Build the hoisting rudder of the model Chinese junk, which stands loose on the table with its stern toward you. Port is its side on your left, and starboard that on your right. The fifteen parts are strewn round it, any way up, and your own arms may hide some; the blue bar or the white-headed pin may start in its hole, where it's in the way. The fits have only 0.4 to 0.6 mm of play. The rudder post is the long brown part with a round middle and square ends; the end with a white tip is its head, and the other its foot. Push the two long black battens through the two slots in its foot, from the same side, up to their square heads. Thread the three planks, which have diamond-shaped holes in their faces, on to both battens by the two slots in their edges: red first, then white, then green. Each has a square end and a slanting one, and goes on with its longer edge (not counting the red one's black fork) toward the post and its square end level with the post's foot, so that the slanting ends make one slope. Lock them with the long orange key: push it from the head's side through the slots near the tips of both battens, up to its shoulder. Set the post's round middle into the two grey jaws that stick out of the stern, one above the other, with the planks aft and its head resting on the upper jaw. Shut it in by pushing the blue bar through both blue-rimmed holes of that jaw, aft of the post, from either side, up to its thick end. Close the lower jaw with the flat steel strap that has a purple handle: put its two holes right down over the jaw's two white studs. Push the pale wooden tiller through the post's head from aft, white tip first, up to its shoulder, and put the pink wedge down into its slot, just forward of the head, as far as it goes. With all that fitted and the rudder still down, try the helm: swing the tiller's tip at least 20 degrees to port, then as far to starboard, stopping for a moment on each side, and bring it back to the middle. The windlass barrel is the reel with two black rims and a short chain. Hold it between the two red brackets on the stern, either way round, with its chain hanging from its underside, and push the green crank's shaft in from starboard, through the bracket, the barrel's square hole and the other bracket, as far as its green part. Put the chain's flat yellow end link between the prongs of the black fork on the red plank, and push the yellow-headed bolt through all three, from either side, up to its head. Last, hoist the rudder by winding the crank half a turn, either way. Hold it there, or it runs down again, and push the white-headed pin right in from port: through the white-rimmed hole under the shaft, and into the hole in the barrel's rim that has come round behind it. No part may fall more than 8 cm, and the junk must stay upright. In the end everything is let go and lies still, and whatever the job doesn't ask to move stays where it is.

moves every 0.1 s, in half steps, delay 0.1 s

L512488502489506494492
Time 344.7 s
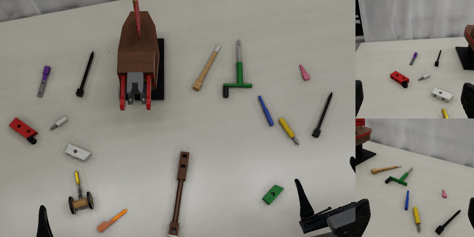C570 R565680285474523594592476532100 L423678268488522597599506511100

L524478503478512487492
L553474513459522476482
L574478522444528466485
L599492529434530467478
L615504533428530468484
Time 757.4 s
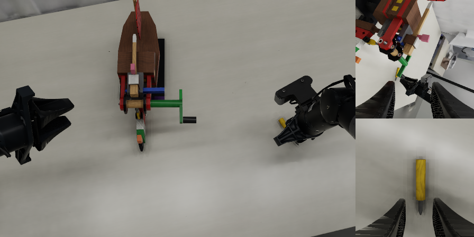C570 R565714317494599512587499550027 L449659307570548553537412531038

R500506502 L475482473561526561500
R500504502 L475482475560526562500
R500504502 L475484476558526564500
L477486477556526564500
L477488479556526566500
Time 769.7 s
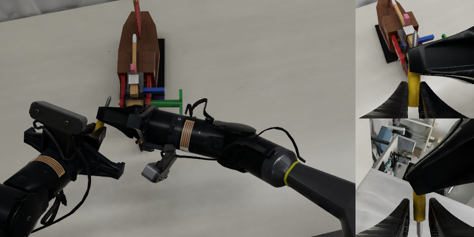C570 R467657306404509526484405474019 L463660301532568566592494462011

hold
R510500497
R521500495
R538500489
R552502487498500498500
R568520489470510498500 L489484509505500505490
R578538490444518497500 L479468519511498508490
R582562493426528498494 L453474550521498525490
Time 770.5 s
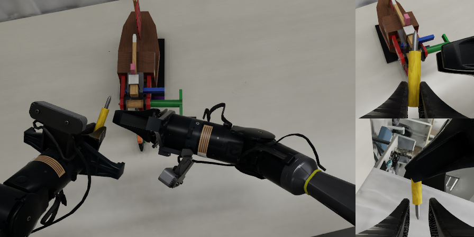C570 R478658302405512530485401492017 L462658302530567568593497462011

R583576497422534496494 L431486578527496540490
R577596498420538495495 L421508594529500552490
R573604500420542495500 L418516600531504557490
R564616501420544493500 L422526601532512561490
R557624497422544492500 L429538597530518564490
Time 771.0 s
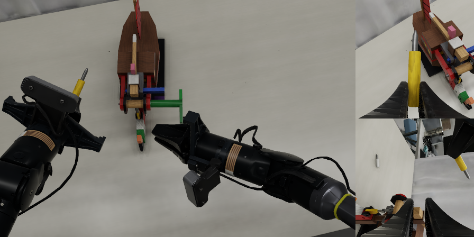C570 R492673301415532542488410543012 L448661319511560579587532464011

R549628494424546492500 L442560587526530566490
R545634492424548494500 L453572579521540567490
R546642490422550492500 L474588561516552563490
R544644488422550492500 L490600545513558556490
R536642491426552494495 L513608520506564543490
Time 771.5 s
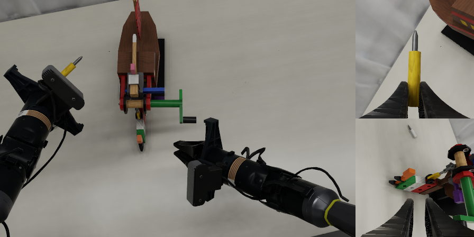C570 R500699299432558545511448585009 L439681335511554584546572448011

R527642494430556497495 L528612500499568534490
R487614520455544508500 L543606478497566522490
R450584546478532517500 L551602464496564516490
R423538564503516525500 L556586457495556507490
R416508568519506527500 L556572455496548503490
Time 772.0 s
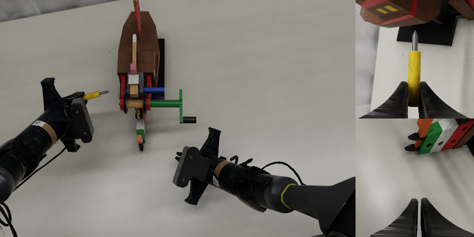C570 R495717305439565546536471589003 L448701330537559572512574434011

R435496552521500521500 L549546466496532499490
R451496538520496513500 L542528475498522500490
R473500519511496506500 L524514489498510500490
R489506509506498501500 L513506494
R498508502 L504504497
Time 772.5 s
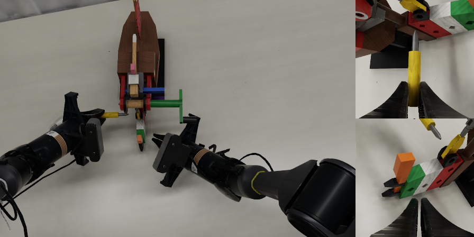C570 R485715312433552552539465585003 L455707325548560564502572431011

R500510498
R500510498
R500510498
R500508498
R500504500
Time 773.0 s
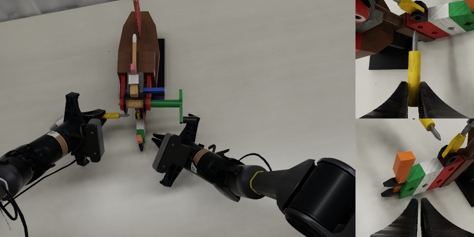C570 R486716312433553553539465585003 L456708325548560564502572431011

hold
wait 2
R494504503
R489508509
R491508507
R491508507
